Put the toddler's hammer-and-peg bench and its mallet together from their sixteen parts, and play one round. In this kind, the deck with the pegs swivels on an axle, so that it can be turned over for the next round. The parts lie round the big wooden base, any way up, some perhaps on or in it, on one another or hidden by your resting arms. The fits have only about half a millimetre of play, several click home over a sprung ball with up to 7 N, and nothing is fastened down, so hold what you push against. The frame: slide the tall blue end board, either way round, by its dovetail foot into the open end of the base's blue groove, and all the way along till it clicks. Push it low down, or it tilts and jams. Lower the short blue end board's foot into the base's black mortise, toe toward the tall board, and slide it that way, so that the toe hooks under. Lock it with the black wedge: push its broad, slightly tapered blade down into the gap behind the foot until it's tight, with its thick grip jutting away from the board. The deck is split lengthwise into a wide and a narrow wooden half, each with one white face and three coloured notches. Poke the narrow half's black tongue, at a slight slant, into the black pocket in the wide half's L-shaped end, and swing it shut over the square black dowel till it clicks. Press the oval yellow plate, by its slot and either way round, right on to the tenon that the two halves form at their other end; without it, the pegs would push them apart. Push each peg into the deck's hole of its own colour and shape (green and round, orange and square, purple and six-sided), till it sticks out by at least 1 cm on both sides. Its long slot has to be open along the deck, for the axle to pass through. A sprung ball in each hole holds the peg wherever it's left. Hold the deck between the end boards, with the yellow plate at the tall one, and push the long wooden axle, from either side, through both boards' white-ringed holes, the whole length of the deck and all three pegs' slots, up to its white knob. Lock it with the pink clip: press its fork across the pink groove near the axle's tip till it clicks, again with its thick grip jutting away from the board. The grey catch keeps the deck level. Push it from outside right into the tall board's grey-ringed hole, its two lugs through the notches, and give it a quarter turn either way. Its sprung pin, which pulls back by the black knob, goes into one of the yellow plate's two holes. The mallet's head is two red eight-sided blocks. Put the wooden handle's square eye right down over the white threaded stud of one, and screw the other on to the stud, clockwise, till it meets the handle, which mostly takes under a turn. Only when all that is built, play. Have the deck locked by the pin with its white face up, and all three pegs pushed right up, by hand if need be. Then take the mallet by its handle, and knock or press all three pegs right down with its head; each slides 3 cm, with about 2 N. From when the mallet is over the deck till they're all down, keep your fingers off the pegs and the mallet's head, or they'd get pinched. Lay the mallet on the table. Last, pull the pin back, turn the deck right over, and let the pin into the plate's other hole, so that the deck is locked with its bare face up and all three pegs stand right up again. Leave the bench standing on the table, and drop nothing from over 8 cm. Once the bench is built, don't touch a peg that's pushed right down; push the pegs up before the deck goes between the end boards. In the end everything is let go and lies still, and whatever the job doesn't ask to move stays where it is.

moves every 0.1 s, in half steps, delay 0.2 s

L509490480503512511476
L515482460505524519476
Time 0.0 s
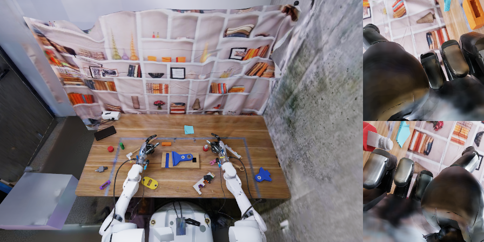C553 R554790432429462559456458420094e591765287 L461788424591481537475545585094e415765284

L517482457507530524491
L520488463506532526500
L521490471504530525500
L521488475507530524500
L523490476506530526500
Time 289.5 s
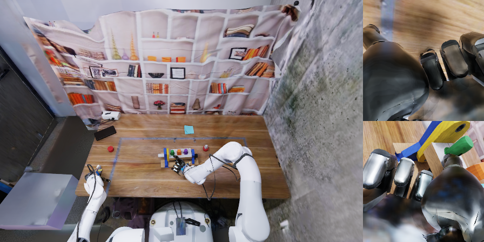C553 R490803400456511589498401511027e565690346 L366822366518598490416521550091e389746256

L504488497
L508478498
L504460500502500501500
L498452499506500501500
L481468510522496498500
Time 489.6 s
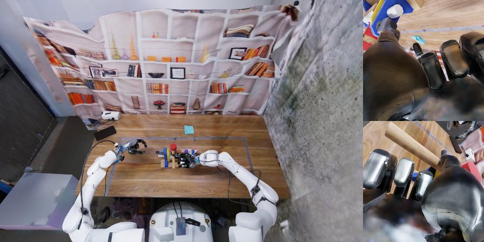C553 R489781391411501546501400503016e605741312 L440783404574567493498513599030e387738285

R502520497
R502520497
R502524497
R500524496
R500524496
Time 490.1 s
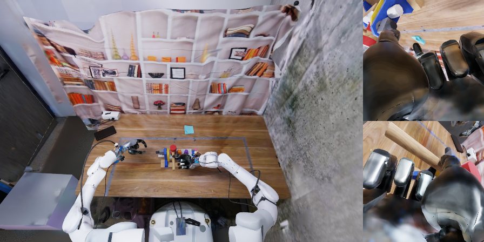C553 R489785391411501546500400502016e605741312 L440783404574567493498513599030e387738285

R499524493
R499518493
R498512495
R497506496
R497506496
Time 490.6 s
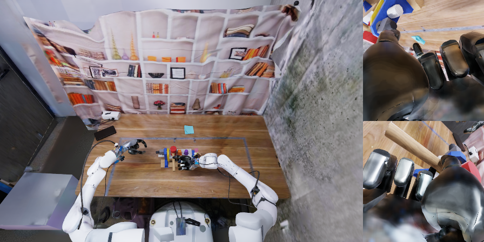C553 R489788391411501546500400503016e605742311 L440783404574567493498513599030e387738285

R499506497
R499506497
R499506497
R500504496
R500504496
R500504496
R499504497
R501480498
R501456498501500498490
R504438505
R509426517506502501490
R533446519506502501490
R553468516
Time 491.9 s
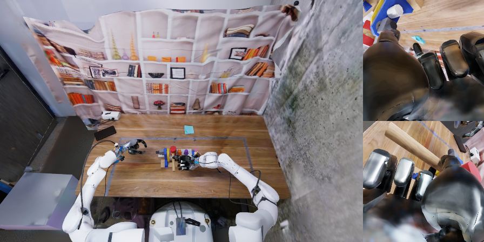C553 R490781389411503546499400504016e606740311 L440783404574567493498513599031e387738285

R556490515
R547500510e528476486
R527512508e517486491
R513518510
R501518507
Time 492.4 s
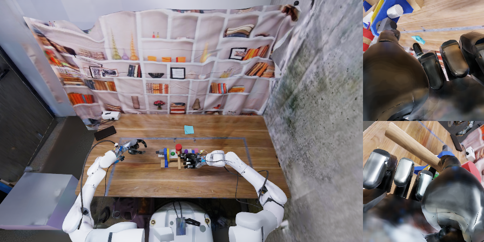C553 R500781390411502546499400503016e611736309 L440783404574567493498513599031e387738285

R502518505
R500508504
R500506504
R499506506
R500510504
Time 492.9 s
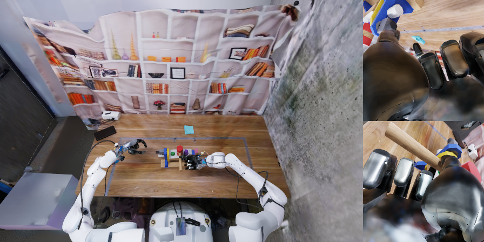C553 R500785391411502546499400502016e612736308 L440783404574567493498513599031e387738285

R498510503
R497508505
R497510505
R500506504
R501506503
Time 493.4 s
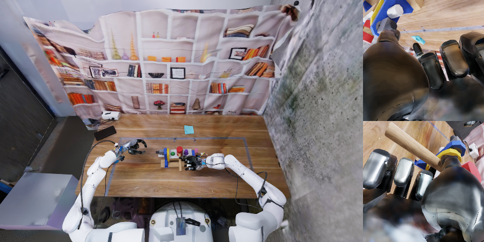C553 R500788391411502546499400502016e611737308 L440783404574567493498513599031e387738285

R502504501
R502504501
R503504502
R503504502
R503504502
R503504502
R503504502
R503482502
R503460504
R503442506502500497490
R501426514
